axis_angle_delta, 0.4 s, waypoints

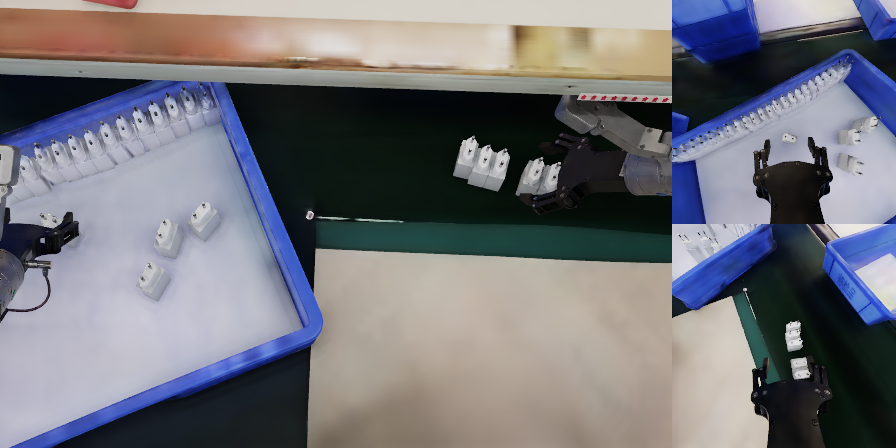R 528 -234 109, 25 62 -74, 93 -37 -1, 70. L 435 401 129, 67 6 -74, -1 -100 -9, 70. Camera 120 17 1102, 32 1 -95, 3 -100 0

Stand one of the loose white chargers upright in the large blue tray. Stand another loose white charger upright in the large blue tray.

right position: 1.5 -4.8 -0.2; rotation: -0.41 -0.06 0.91 0.5; gripper: 7.1
left position: 0.0 0.0 0.0; gripper: 7.1
